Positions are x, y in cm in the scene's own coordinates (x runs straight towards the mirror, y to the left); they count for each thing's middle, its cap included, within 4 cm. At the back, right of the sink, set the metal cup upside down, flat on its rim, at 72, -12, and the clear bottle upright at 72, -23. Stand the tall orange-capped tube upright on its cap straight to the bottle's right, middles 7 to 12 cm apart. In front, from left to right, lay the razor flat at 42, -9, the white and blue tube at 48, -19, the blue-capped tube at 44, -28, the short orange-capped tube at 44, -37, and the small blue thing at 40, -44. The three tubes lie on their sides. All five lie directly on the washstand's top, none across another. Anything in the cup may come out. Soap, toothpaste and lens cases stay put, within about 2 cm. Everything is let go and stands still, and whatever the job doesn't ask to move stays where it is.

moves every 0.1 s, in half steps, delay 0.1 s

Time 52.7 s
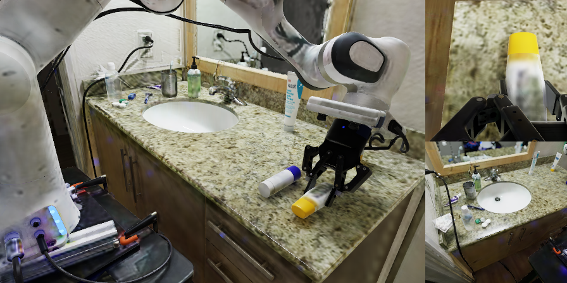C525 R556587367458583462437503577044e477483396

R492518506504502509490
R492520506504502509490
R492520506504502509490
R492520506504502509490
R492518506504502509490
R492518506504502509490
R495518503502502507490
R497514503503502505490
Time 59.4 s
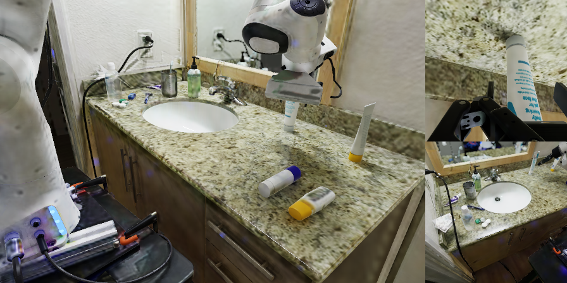C525 R566563460522574564407496537070e455458389

R497524497502504492500
R497526495502504492500
R499526496500504492500
R498524491500506494500
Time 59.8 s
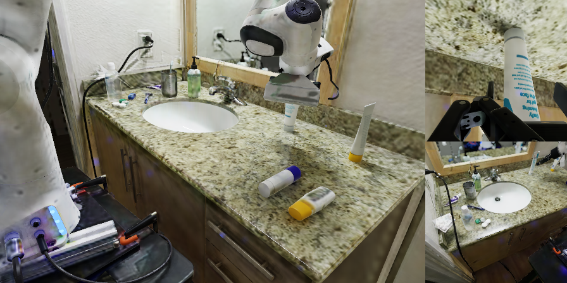C525 R566564462523571566407497536070e456458389

R499522487497506495500
R499520483497506497500
R499518481497506497500
R500518479497506497500
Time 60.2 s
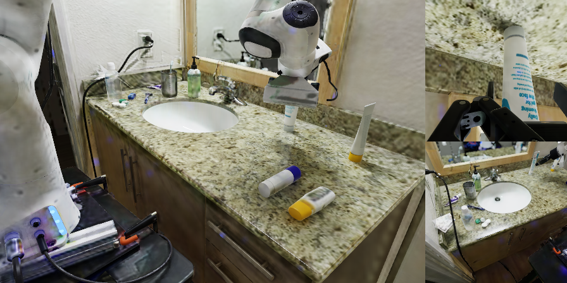C525 R566564463524570567406498535070e456458389

R499518481496506499500
R497520481494506498500
R497520481494506498500
R497520481494506498500
R497520481494506498500
R497520481494506498500
R497520481494506498500
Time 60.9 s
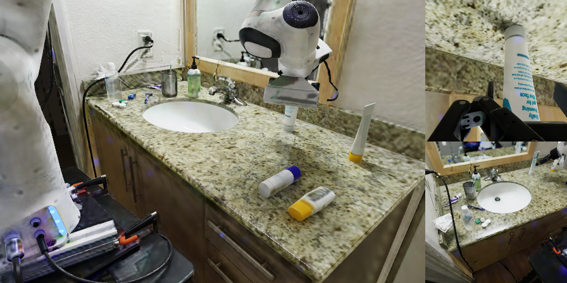C525 R566564463525570567407499536070e456458389

R494518484496506499500
R493514490
R493506494
R495502496
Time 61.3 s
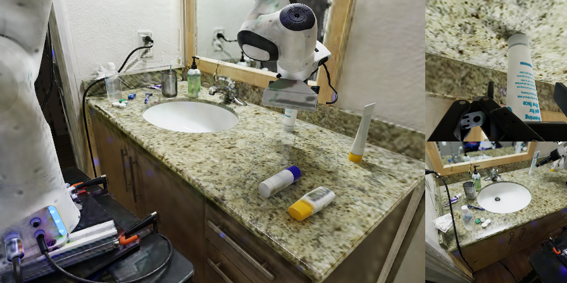C525 R566567461526571565407500538070e456458389

R496500499
R496500499
R496500499
R496500499
R497500497
R496500499
R496498499
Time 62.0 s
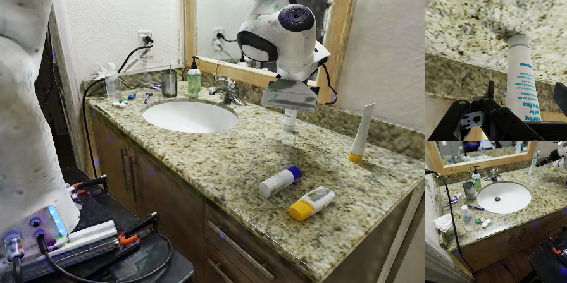C525 R566567461527571565408500538070e456458389

R496498499
R496498499
R501508513500494500500
R505520528500490500500
R510532544500486500500
R518542555500482500500
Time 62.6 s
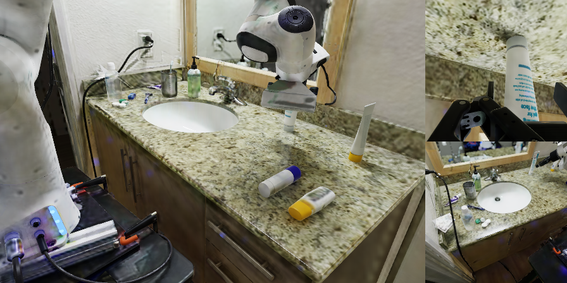C525 R565569463525571566407500536070e458460390

R522544556500484500500
R525544551499488502500
R523538544501492502500
R521530537
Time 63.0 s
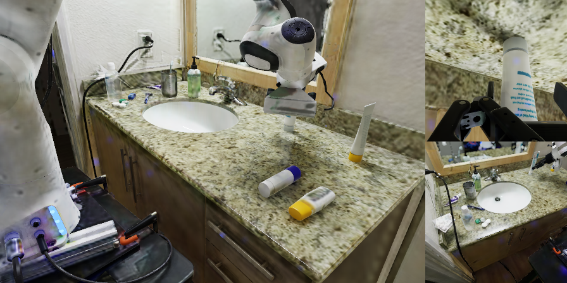C525 R567575469522571566405500532070e462464393

R517520528
R515510521
R513504514500496500460
R511502511500496500460
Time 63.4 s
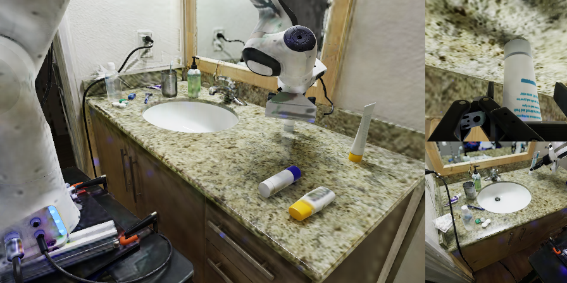C525 R568578472521571567405500531069e464467395

R509502511500498500460
R508502508500498500460
R506502508500498500460
R506502508500498500460
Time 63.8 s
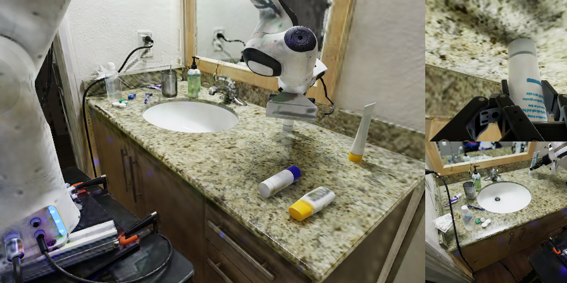C525 R568578472522571567405500531041e465467395

R506474508500498500460
R506446508500498500460
R506424508
R502408507
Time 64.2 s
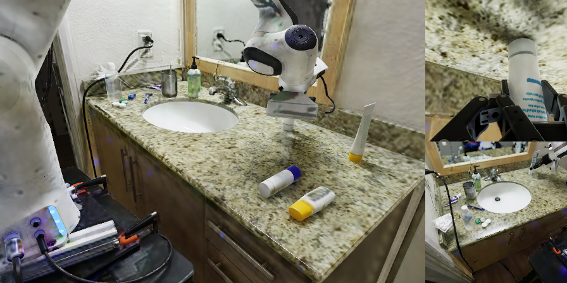C525 R569575473522571567405501530041e464466394

R499424504
R494448500
R491472495498498506490
R489488495498498506490
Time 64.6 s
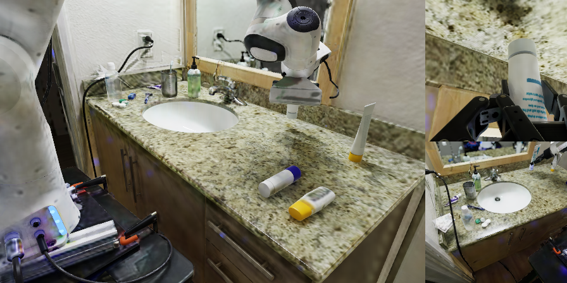C525 R570566474524570568405502531041e461464394

R489492495498498506490
R489492495498498506490
R489492495498498506490
R489492495498498506490
R489492495498498506490
R489490495498498506490
R491490495
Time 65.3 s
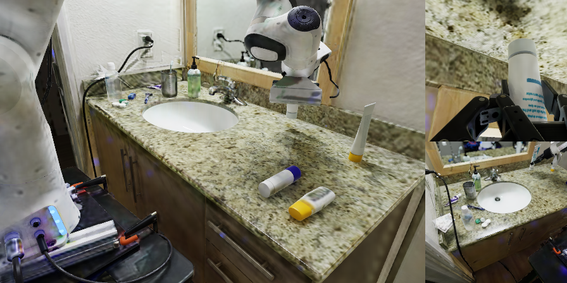C525 R570567473522571567405501530041e461464394

R494488498
R494490498
R494492498
R494492498
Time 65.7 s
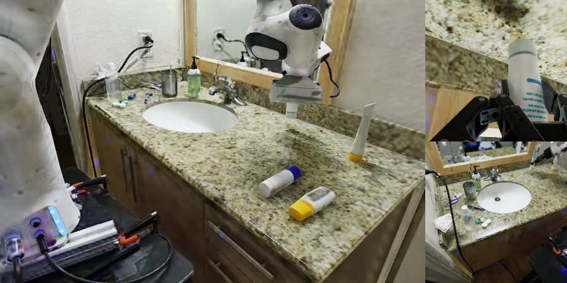C525 R570566473522571567405501530041e461464394

R494492498
R494492498
R496492499
R496494499
R496498499
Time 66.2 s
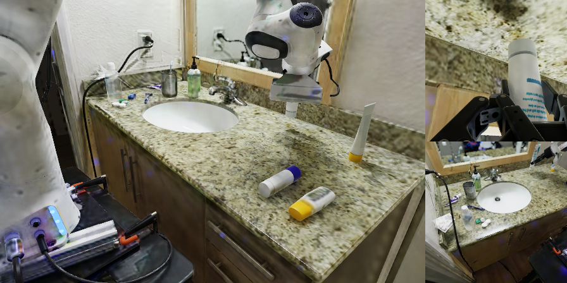C525 R569565473521571567405500530041e461463394

hold
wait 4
R490490483493502509490
R482478468485504517490
R470476446476506526490
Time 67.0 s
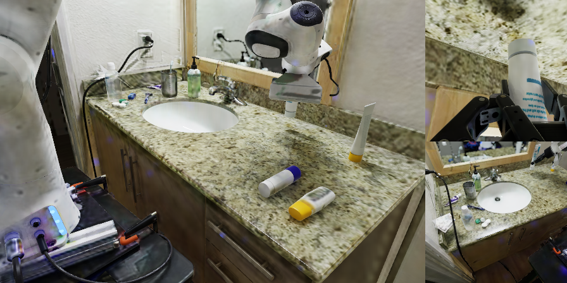C525 R568565471519574565405498530041e459462393

R459474432470508531490
R451484424466510532490
R448494419466512534490
R447504421464512533490
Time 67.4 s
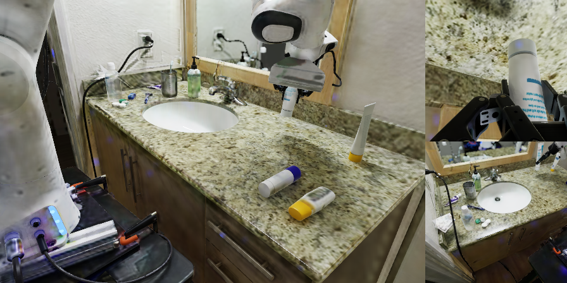C525 R562562460507586551407487535041e455459392

R449510421464512531490
R453514424462512531490
R454516427463512529490
R457516430463512529490
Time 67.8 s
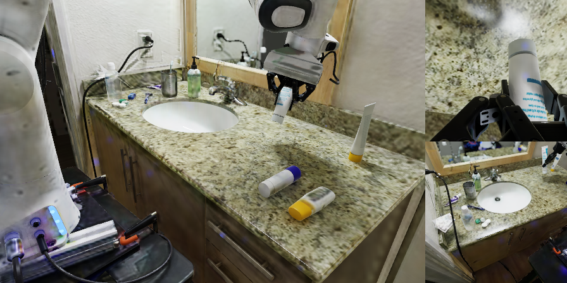C525 R553564446493595532413479544041e453457391

R463514431463512527490
R467514433461512527490
R470516436459512526490
R474520437459512526490
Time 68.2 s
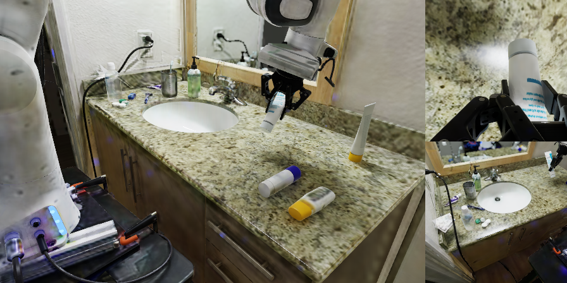C525 R544566433480597513420476554041e453457392

R477524440458510524490
R479528440458510524490
R479532440456510523490
R479532440456508523490
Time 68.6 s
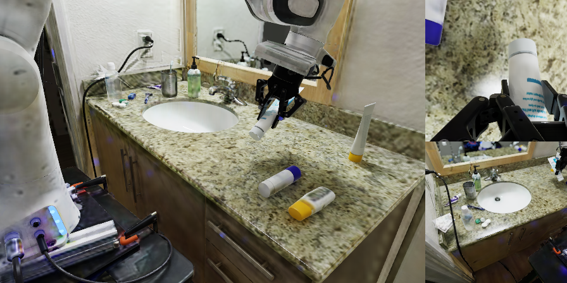C525 R536568420466594494427478565041e455459393

R479534440456508523490
R479536440455508521490
R481538441455508521490
R484546446455506521490
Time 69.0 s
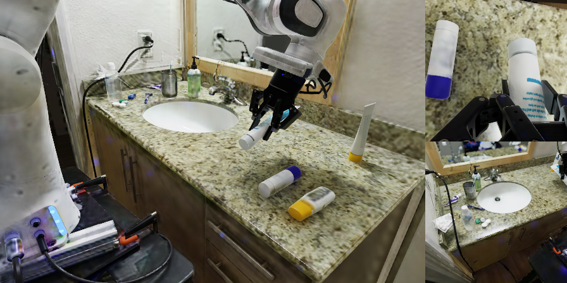C525 R529572408454585475433485573041e458463397

R490552456458506517490
R499548473467502514490
R507552490472502511490
R512550501476500510490
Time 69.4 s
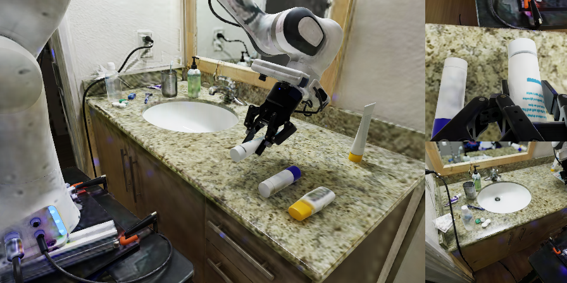C525 R525577400446576463437493577041e462468401

R517548507479500509490
R518544509481498507490
R520536512486498504490
R520534512493498502490
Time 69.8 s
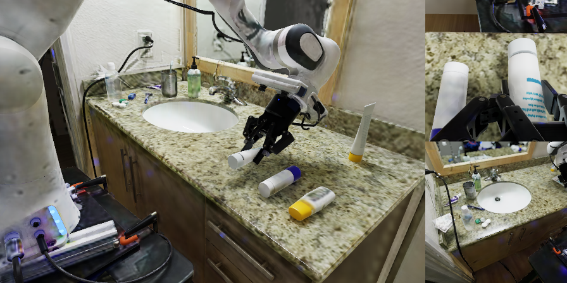C525 R524582399443569456438499579041e466475404

R519530514
R517530513
R517532515
R517536515
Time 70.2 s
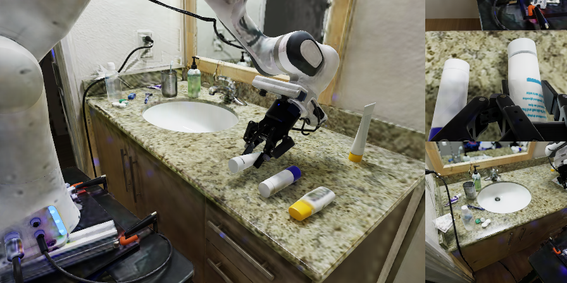C525 R524584398442568455439500579041e467477406

R516532517
R518530518
R518526518
R517524519
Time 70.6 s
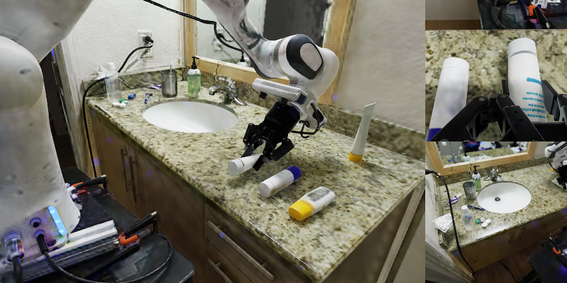C525 R524585398442567454439501579041e468478406

R517522519
R517522519
R518522518
R516524517
R516524517
R516524517
R516524517
R516524517
R516522517
R514522516
R510518515
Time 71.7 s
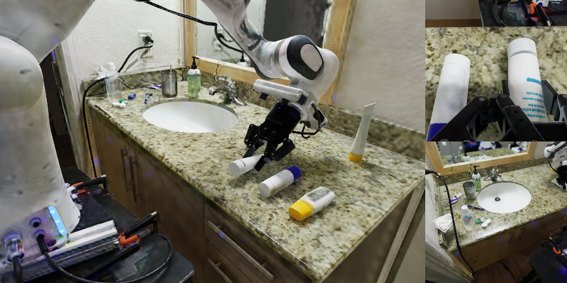C525 R526586398442567453438501578041e468479407

R508514515
R506512514
R504510514
R503508511
